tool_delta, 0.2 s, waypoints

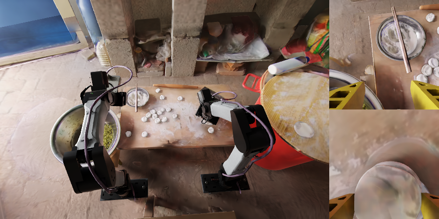R 233 825 490, 21 90 38, 86 2 -51, 65. L -229 648 490, 5 78 63, 100 0 -8, 48. Camera 852, -1 84 54, 100 1 0

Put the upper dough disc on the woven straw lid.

R520496474505510503498 L500500500500500500501
